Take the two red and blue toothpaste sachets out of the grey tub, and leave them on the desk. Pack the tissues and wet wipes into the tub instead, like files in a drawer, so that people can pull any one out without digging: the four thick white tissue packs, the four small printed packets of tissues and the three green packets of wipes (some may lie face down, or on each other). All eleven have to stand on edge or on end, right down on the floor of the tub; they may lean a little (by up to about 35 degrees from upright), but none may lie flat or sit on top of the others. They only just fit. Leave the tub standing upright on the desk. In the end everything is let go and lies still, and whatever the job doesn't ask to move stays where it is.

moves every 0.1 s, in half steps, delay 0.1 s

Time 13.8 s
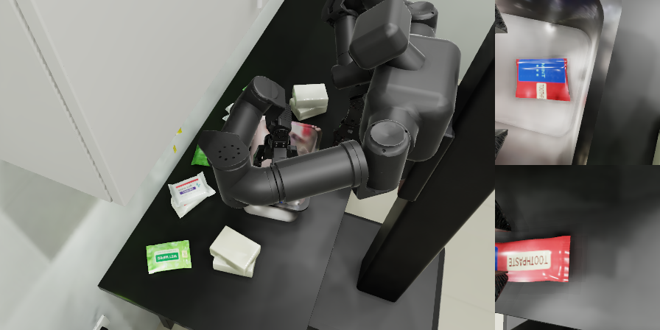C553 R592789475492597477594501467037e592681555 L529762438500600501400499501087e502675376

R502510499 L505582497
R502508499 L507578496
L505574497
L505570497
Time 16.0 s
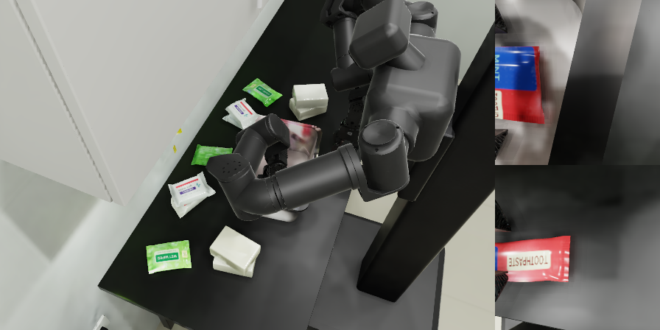C553 R592790475492597477594500467037e590682555 L529792438500600500400500501087e506690379

L500508500
L502506499
L500500500
hold
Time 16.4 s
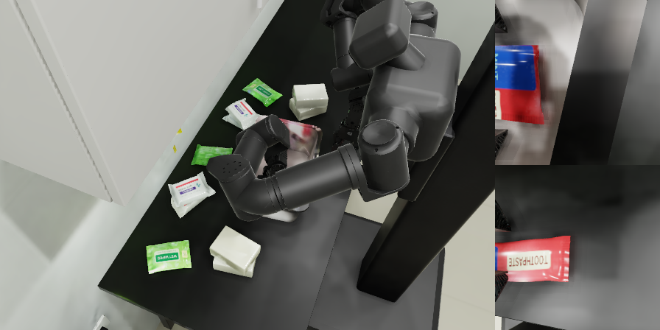C553 R592790475492597477594500467037e590682555 L529793438500600500400500501087e506690379

L500498500
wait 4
L497496499500500500483
L497492499500500500483
R500500500500500500514 L497490499500500500467
R500500500500500500512 L498492496500500500474
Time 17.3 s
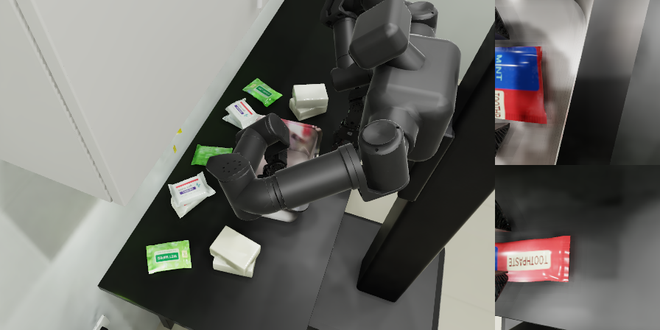C553 R592790475492597477594500467038e590681555 L529792438500600501400500501070e506690379

R500486500500500500510 L500484496500500500471
R501474502 L500478496498500501477
R497458504498504501500 L497452499500500500477
R495450507497510499500 L496432502501500502477
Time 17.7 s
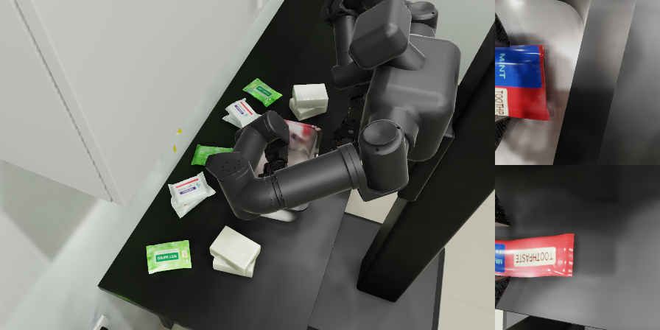C553 R593786475492597477594499466048e594678556 L530787437501600500400501501064e505686378

R485442519493528499500 L492410502
R475438530490542498500 L494400501
R461438547488554495500e641436532 L488404499e483422493
R447440556488560495500e647448516 L489412496e488422490
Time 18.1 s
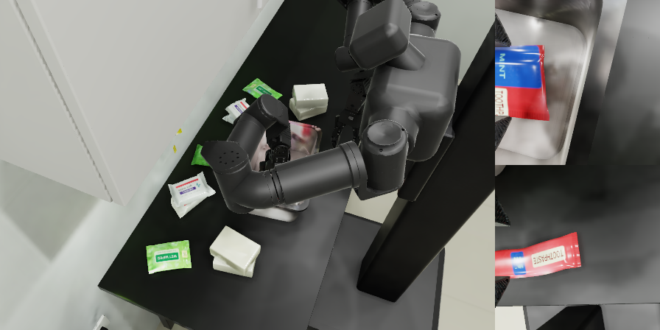C553 R590774480491596473582491443048e611670561 L530768437501600500400501501064e503676376

R429446565492564497505 L490420471501492502490
R426454566493564495505 L491424451501486502490
R417460566496562496513 L494440425501482502490
R413464568499562494510 L497454414501480502490
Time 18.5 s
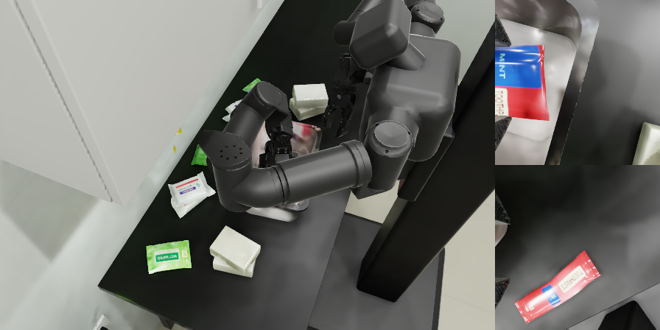C553 R578764491484595472548483414054e629664562 L529754428500600500400500493064e504666365

R410470565501560493516 L501476403500480500490
R407474565504560494511 L503490403502480499490
R406480558505558493516 L507510398500480500490
R404484555505558493511 L511522401500480500490
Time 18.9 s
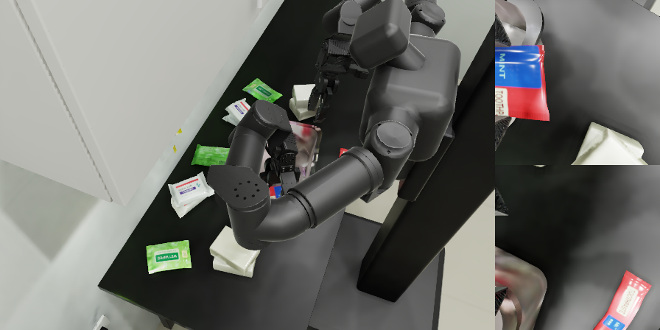C553 R561759502480596481506482402070e627662562 L529751409499600501402499479064e513664343

R401490552508558494516 L518540406498482496490
R402492549511556495511 L519550412500484496490
R402500540512554496517 L520564419498484496490
R399508535514554497512 L519570426499484498490
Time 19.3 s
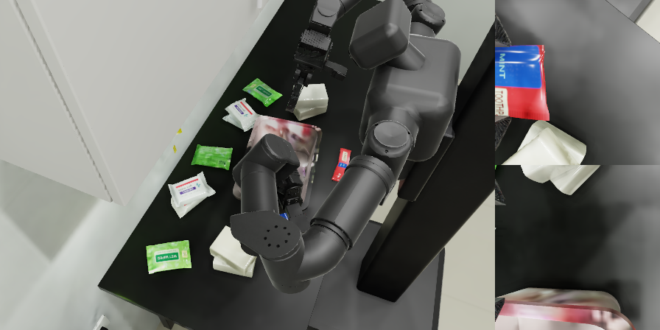C553 R540757513479598496464489407087e613660562 L530761391499600501405499468064e527667327

R402518527515554499513 L521580440499486498490
R399524522517552503508 L522586446498486496490
R405542512518550504500e378512463 L523584462498488496490
R406554505519548506500e372526450 L520578472499490498490
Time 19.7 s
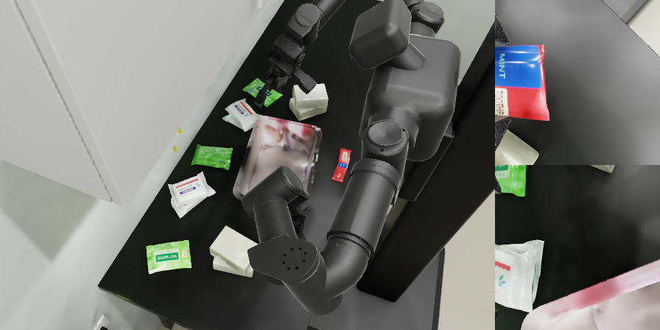C553 R518761519479596517430497429100e594661558 L532778381498600500409499459064e535670321

R431566501517538507500 L515556486
R452572497514530506500 L512536492
R480560496508516503500 L505516497
R493544495 L506506499
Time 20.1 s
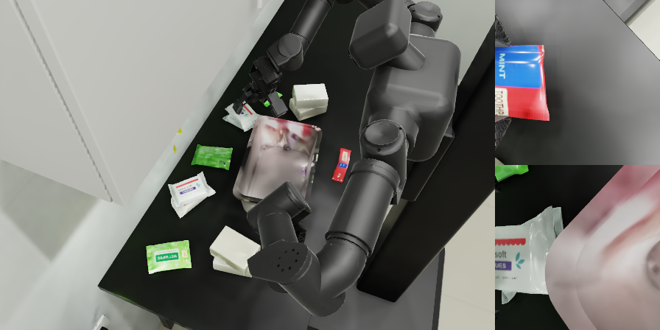C553 R506773519479593531416500445100e577667550 L533786380499600500410499457064e536672321

R500522500
R502510499
R504504498
R504504498
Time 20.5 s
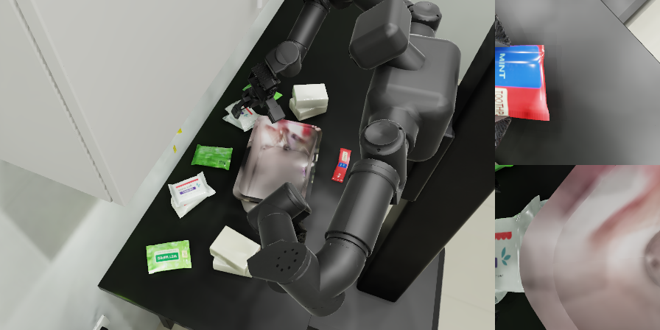C553 R506775519480593531416500446100e575670548 L534786380499600500410500457064e535672321

R504504498
R504504498
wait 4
R502506499 L500506500
R503514496 L500512500
R504520496 L499514498
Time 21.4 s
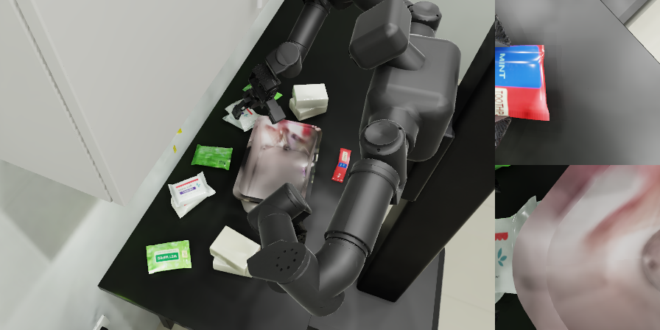C553 R507777519479593531416500445100e575670548 L534787380499600500410499457064e535672321

R504520498500498500500 L502514499
R501520502 L502514499
R501520502502498499500 L502514499
R500520500 L500514500
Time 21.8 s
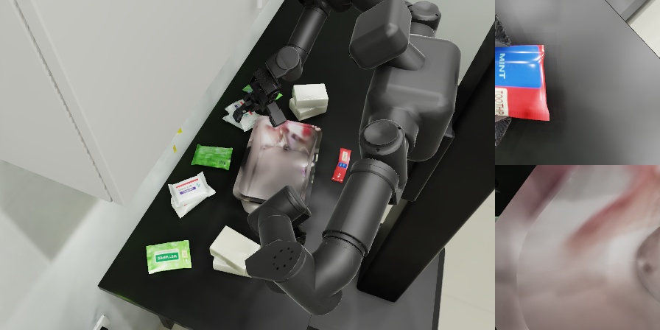C553 R507781519479593531417500445100e574672548 L534790380499600500410499457064e534673322

R498520501 L500514500
R499512503 L502510499
R500504500 L502504499
hold
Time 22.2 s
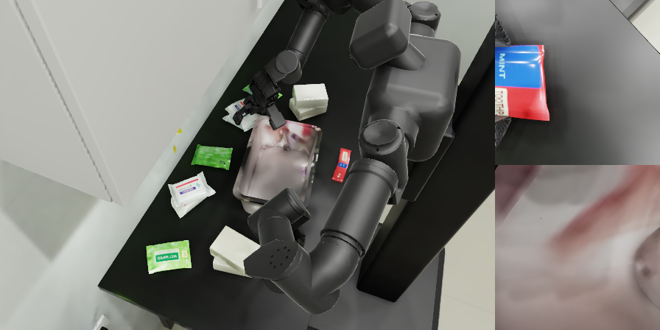C553 R507783519479593531417500444100e574674547 L534792379499600500410499457064e533674323

hold
hold
R499500498500498500460 L501500502500500500514
R500500500500500500460 L500500500500500500512
R498500501500500500460 L500500500500500500510
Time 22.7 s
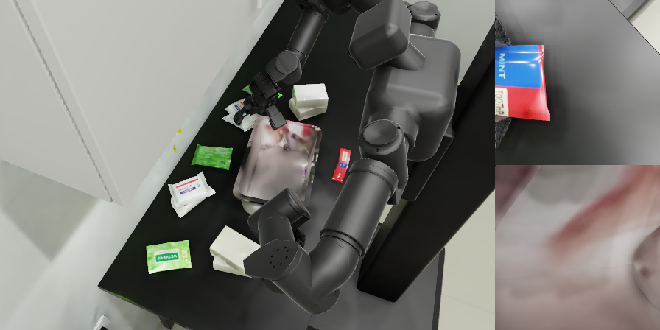C553 R507783519479593531417500444078e574674547 L534792380499600500410500457071e533674323

R498500501500500500470
R500500500500500500478
R500500500500500500478
R500500500500500500478
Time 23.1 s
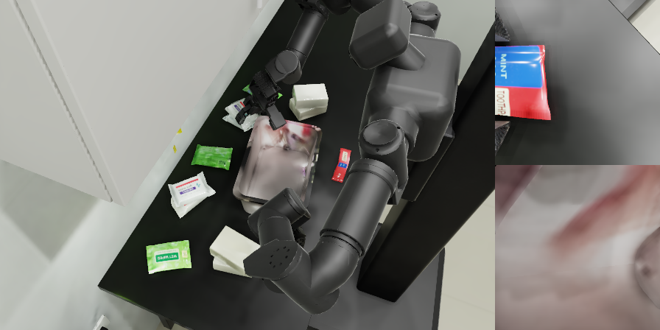C553 R507783519479593531417500444070e574673547 L534792380499600500410500457075e533674323

R500486500
R500472500
R504436494488502499490
R509410487479504497490
R514386470469506496490
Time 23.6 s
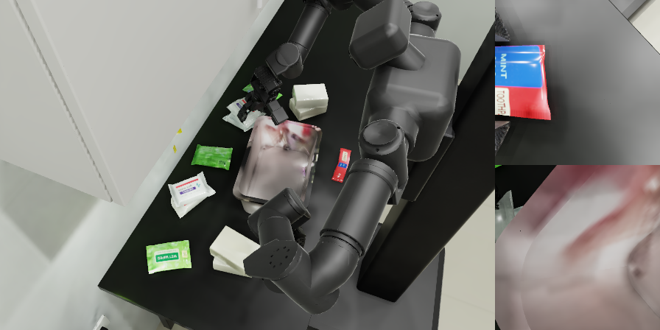C553 R510774517482595524416498445070e579669551 L534792380499600500410500457075e533674323

R525380452461508493490
R530386431456512493490
R532398421456514493490
R536418406456514488490
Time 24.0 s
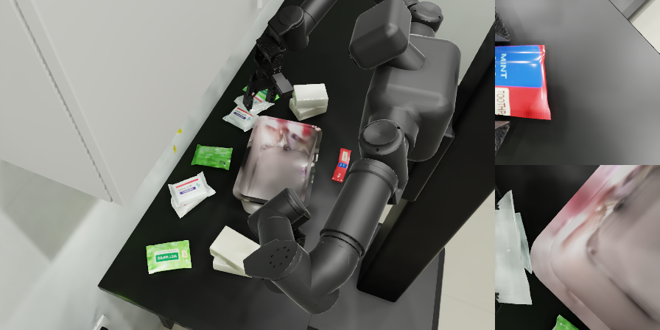C553 R518753503491599495412490454070e589662557 L534792380499600500410500457075e533674323

R533428401456516488490
R528444390456518488490 L500488500
R527456384458520488490 L500476500
R521472377460522487490 L495458503
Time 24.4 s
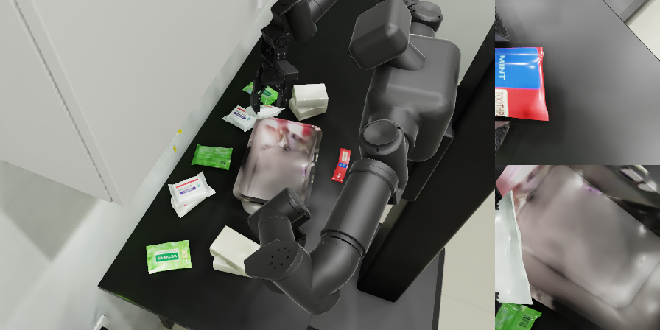C553 R524741481498594465405487471069e591663558 L535790379500600500410500457075e535673322

R519482372460524487490 L493448504501498502500
R513498370460526487490e468530485 L489430501499492503500
R506508369461526488490e463540480 L489416496497488504500
R499524373465528488490 L486396498500490504507
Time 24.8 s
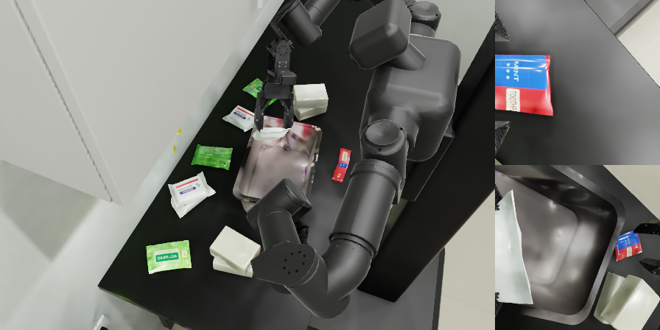C553 R526739455496580440401490494069e586670555 L535777378501600498412499452075e539669318

R495536375465530488490 L485382501500492504507
R489554380468528489490 L483376506502500504523
R484568387469528491490 L487376509504508503519
R486574415477524494490 L487392511504512504524
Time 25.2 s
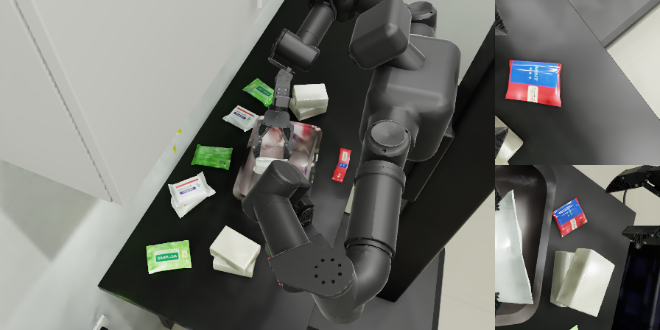C553 R521748431484564425402496517069e580684548 L535752378502600498413501451093e545665315

R493576441481518494490 L487408511504514504516
R495560469491508496490 L490438507504510504509
R500548487 L489464505502504504500
R497522495 L495484503
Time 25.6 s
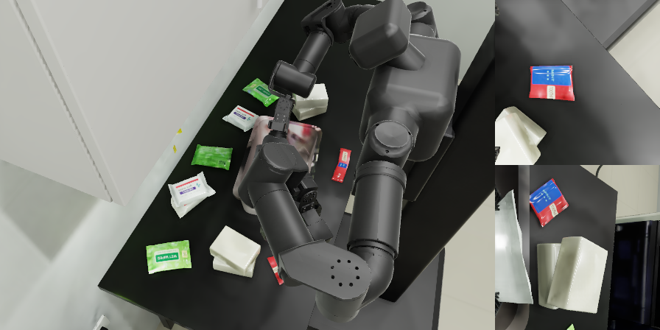C553 R520760423480559422403500524069e579695542 L534739379500600500410500457109e545663315

R502510499 L496496502
hold
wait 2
R501506497
R500512496
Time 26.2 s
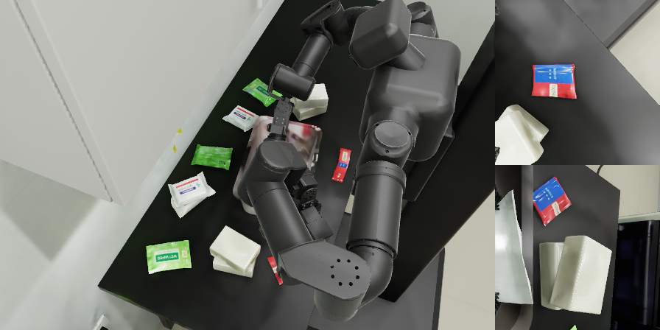C553 R520761423480559422403500524069e579696541 L534738380500600500410500457109e545663315

R500518496
R500518496
R501518497
R501518497
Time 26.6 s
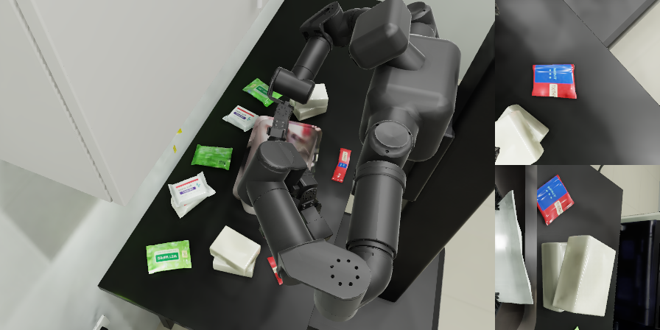C553 R520764423480559422403500524069e579698540 L534738380500600500410500457109e545663315

R499518498
R501518497
R499518498
R502520499
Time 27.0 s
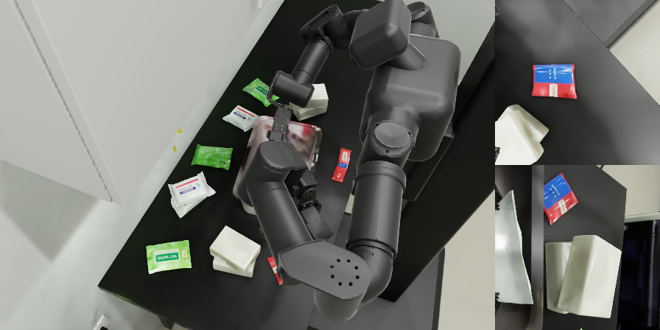C553 R520768422480559422403500524069e579699539 L534738380500600500410500457109e545663315

R500520500
R502520499
R500512500
R502512504
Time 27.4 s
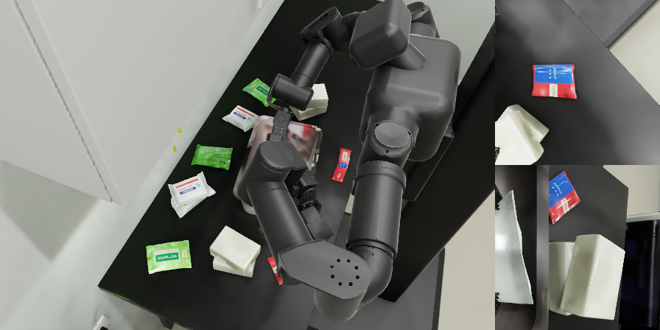C553 R519770422480558421403500524069e579701538 L534738380500600500410500457109e545663315

R502510504
R502510504
R502508504
R503508505
R503508505
R502508504
R502508504502502499514
R502506504502502499512
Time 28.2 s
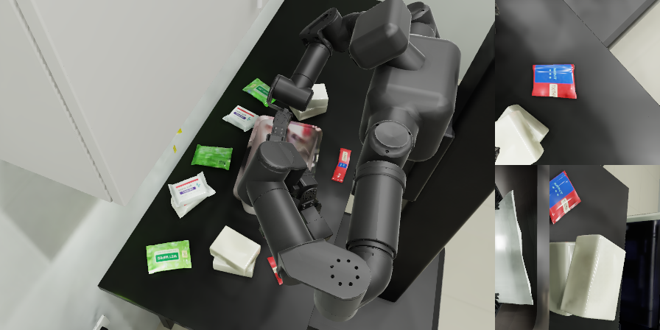C553 R519770422480558421403500524071e579701538 L534738380500600500410500457109e545663315

R502506504502500499510
R497494499
R496492497
R497494499
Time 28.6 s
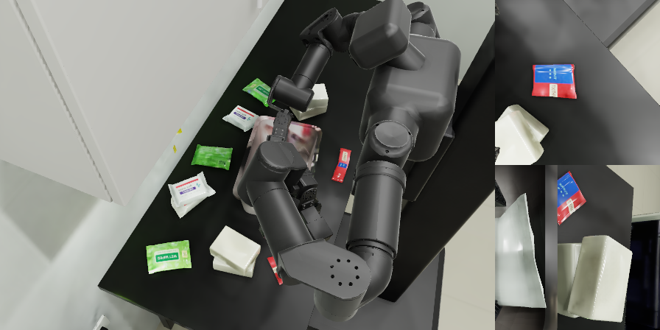C553 R520772422480559422403500525081e579701538 L534738380500600500410500457109e545663315

R497494499
R500486509 L497494499502496504500
R505476518 L495488498505492506500
R506468530 L473498500511478513500
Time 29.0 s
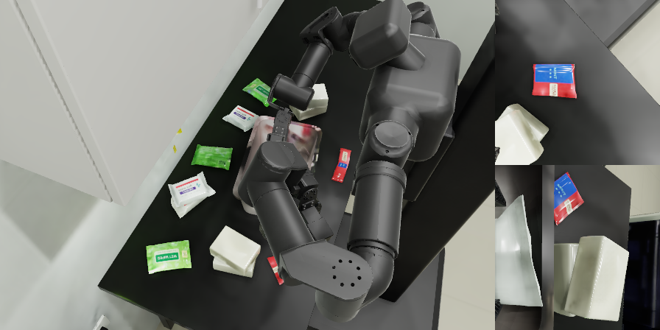C553 R520769424480559422403500525081e580699540 L534737379499600501411499455109e548663314

R507460537501500502500 L453512499513468518500
R505456549514492506500 L435532499513462518500
R502456557525486510500 L420548502515460517500
R492452578537478515500 L414556503515460512500
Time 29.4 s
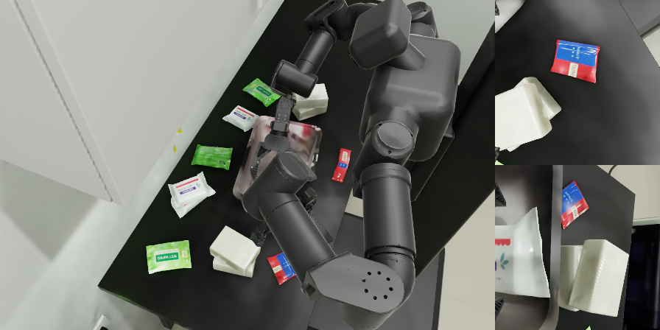C553 R522761433482565426402495520081e582690546 L520744379484598509425494434109e556665311

R490454601544474516500 L414556503514460511500
R481460615547470517500 L411556506513460507500
R481468619547470514500 L412558508512460505500
R481482623547470512508 L411558509510462502500
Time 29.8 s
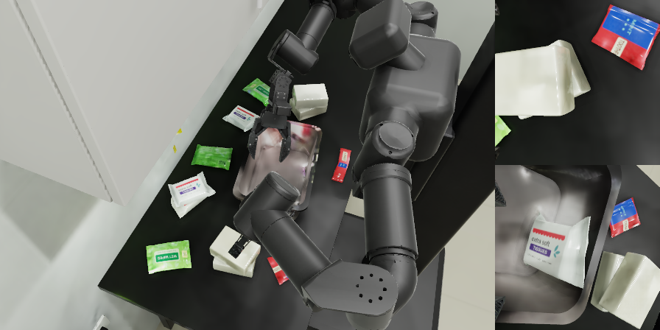C553 R520755454489584447402483495081e580674551 L501754381474596512447496415109e554666312

R481488623545470513508 L411558509507462501500
R482502625544468512510 L407558511504460500500
R483510627543468510506 L410558512504460498500
R485522626542468508508 L410560512504460498500
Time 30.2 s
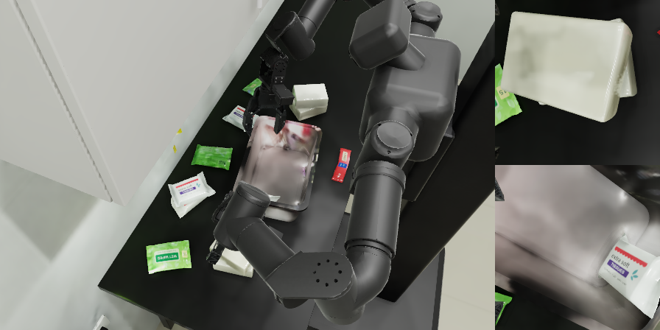C553 R517754478490596473408481465091e582663553 L482765384470595510472501404109e541667318

R487530625539466507505 L410560512501460497500
R488544623537464506507 L416566511498460496500
R487554621537466506505 L417570513496460497500
R492572609534464505500 L439576508496466496500
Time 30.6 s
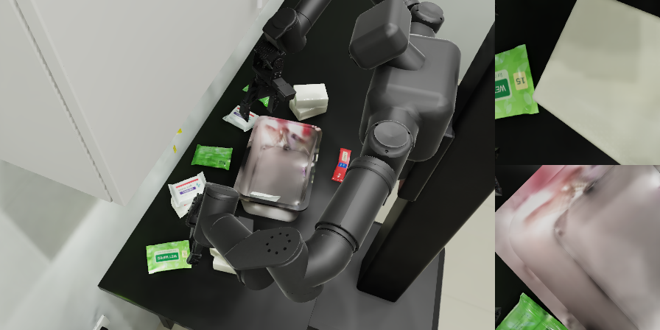C553 R514762503488599497422488439098e582659554 L463777388470595502501503400109e525669329

R496584598531462504500 L457576504496472496500
R497592575524468504500 L479560497496482496500
R504596552519474502500e468522480 L492542497496490497500
R506576526512482501500e470520481 L498520496
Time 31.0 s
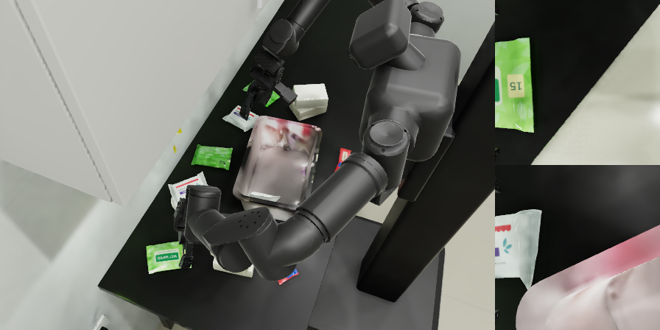C553 R511778518482598511439497421099e579661552 L457789389472596496515500401109e517674338

R509552513508490498500 L503508496
R504526504
R503512501
R503504501
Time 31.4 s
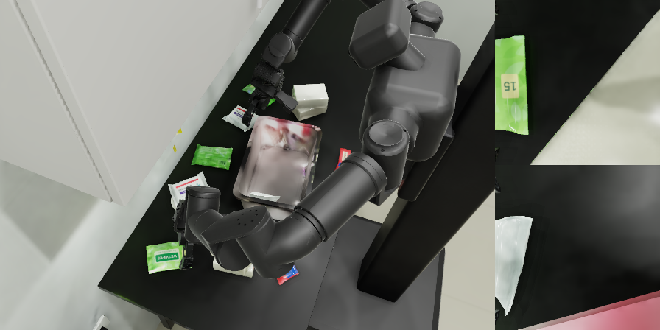C553 R512784519482597513443500418099e576663550 L458790389473596496515500401109e516674339

R503504501
R503504501
R503504501
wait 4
R496504502
R491508504
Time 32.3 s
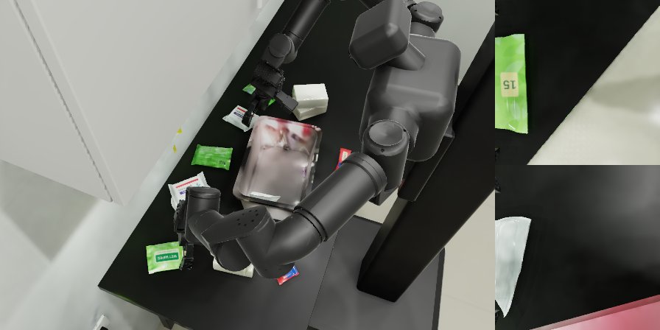C553 R512785520482597513443500418099e576664549 L458790388473596495516500401109e516674339

R491510504500502500500
R492512502
R494514501
R494514501497502499500
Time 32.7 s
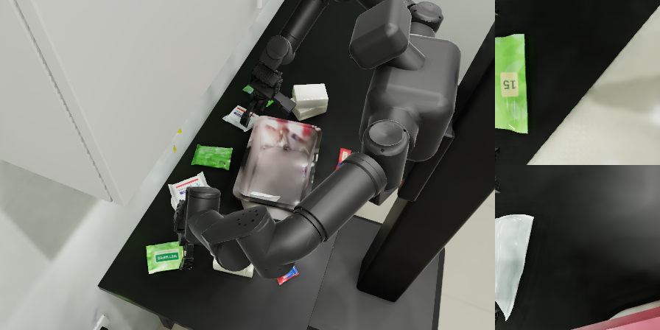C553 R510788521482597514442500419099e574665549 L458790388473596495516500401109e516674339

R496514500
R496514500
R499516498
R499516498
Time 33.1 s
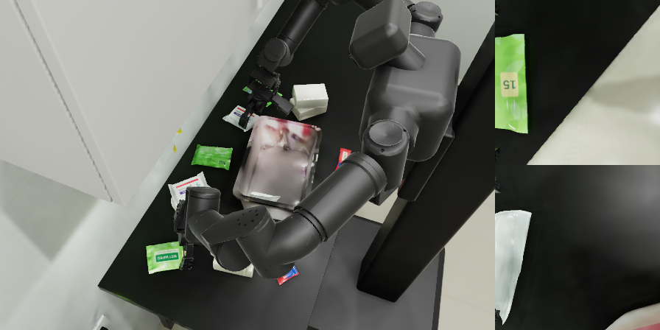C553 R509791521482598513441500419099e573667548 L458790388473596495516500401109e516674339

R500510500
hold
hold
hold
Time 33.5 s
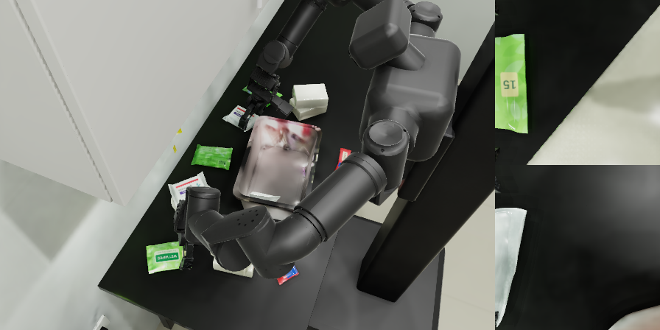C553 R509792521482598513441500419099e573667547 L458790388473596495516500401109e516674339

hold
R502500499500500500460
R500500500500500500460
R500500500500500500460
R500500500500500500471
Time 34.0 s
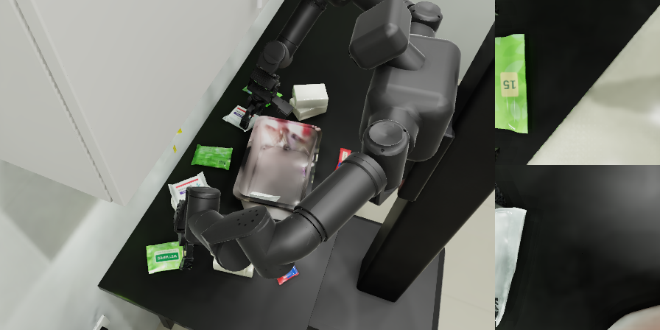C553 R509792521482598513441500419070e573667547 L458790388473596495516500401109e516674339

R500500500500500500478
R500500500500500500478
R500500500500500500478
R500488500
R500474500
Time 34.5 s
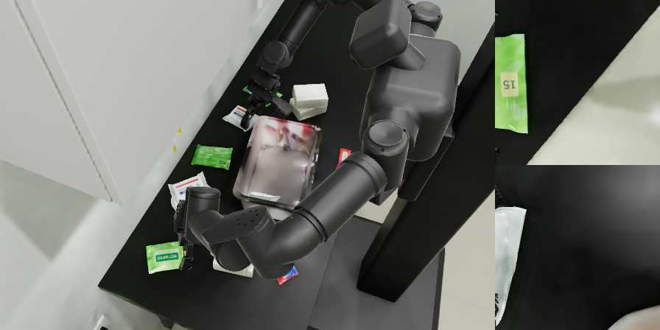C553 R510792521482598513441500419070e574666548 L458790388473596495516500401109e516674339

R501446497494508496490
R501424493487516493490
R502396481478526491490
R509382469472530489490
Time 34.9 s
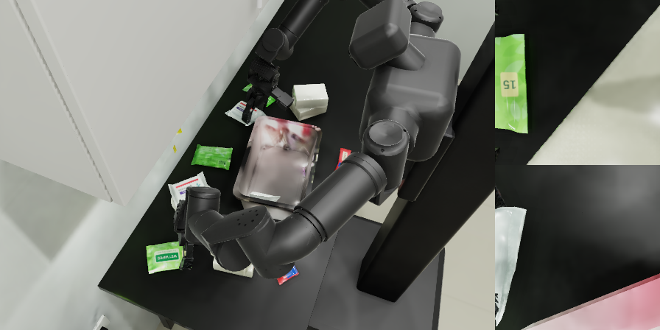C553 R513779519491599505432497426070e578661551 L458790388473596495516500401109e516674339

R512382456470534488490
R515388445468536489490
R516398434465536488490
R520404428463536489490
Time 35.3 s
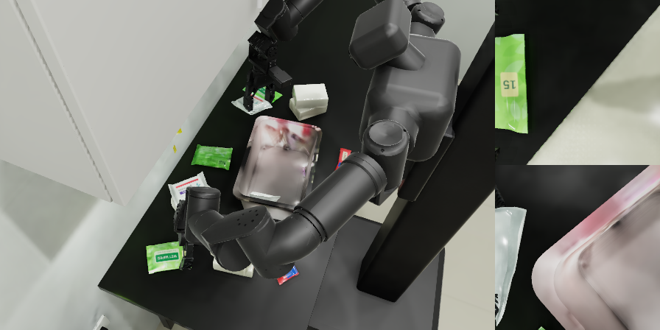C553 R518758507500598483415491448070e587656555 L458790388473596495516500401109e516674339

R517416418464536491490
R518422411464536491490
R517434400462534490490
R517444395461534493490
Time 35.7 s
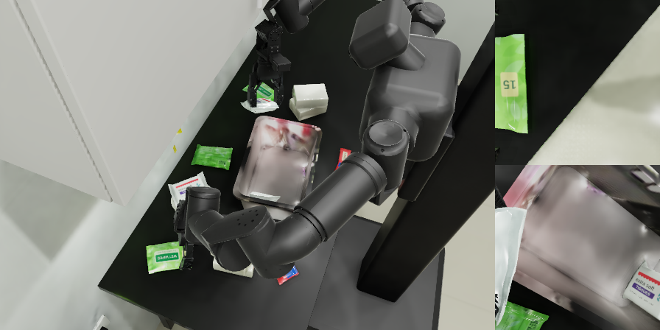C553 R521742489499590457404487476070e593655558 L458790388473596495516500401109e516674339

R516462389461532493490
R518472384460530491490
R513490379458528492490
R511502378459526494490
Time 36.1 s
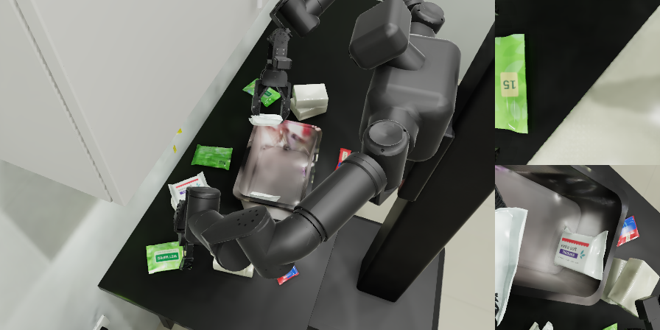C553 R523736466489574433401489503069e594659559 L458790388473596495516500401109e516674339

R510524377461522493490
R507538376461518493490
R505562386462516492490
R502580396467514492490
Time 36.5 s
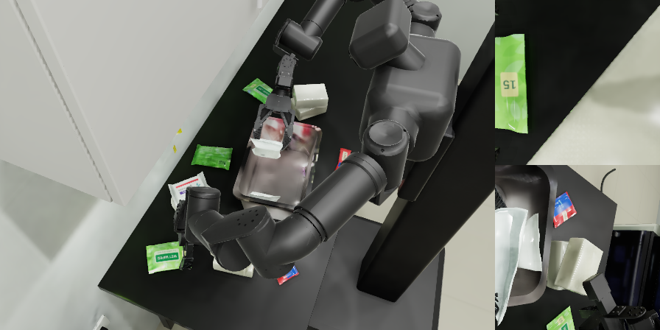C553 R522742442479553418402494521069e588672555 L458790388473596495516500401109e516674339

R503588425479508493490
R503586449488504495490
R499564476
R503546487
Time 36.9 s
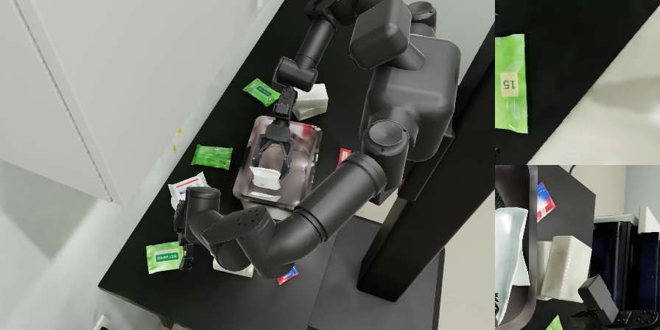C553 R522758431478545414403500525069e582685549 L458790388473596495516500401109e516674339

R500520496
R501506497
hold
hold
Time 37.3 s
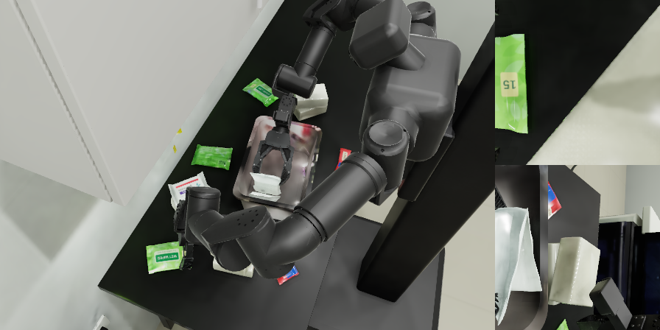C553 R522760431478545414403500525069e581688547 L458790388473596495516500401109e516675339

R498504496 L500506500
R497512495 L500512500
R499516494 L500516500
R500518496 L499516503
R500518496 L498516501
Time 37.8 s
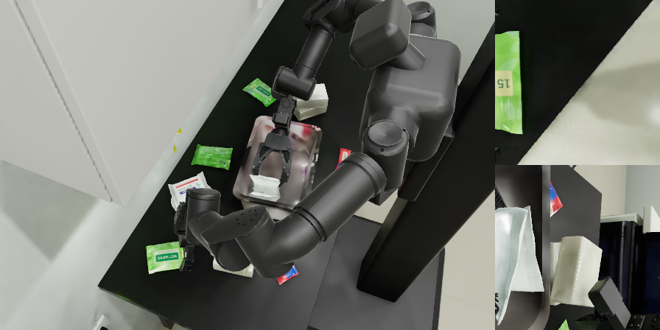C553 R522763430477545414403500525069e580690546 L458792388473596495516500401109e516675340

R499518498 L498516501
R501518497 L498516501500500500494
R502518499 L498516501500500500494
R502518499 L499510503500500500494
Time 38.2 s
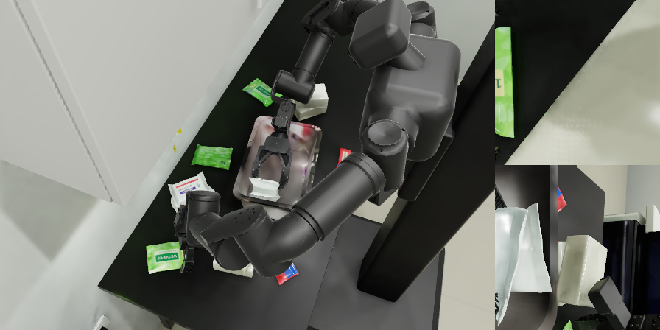C553 R521766429477545414403500525069e580692545 L457795388473596495516500401106e515677341

R502518499
R502518499
R502518499
R502512499
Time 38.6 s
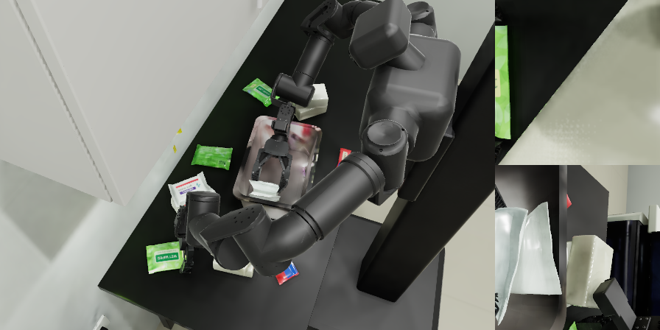C553 R521769430477545414403500526069e580694544 L457796388473596495516500401103e515677342

R502506499
R503504501
R503504501
R503504501
R503504501
R503504501
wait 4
L500498500500500500490
L500496500500500500490
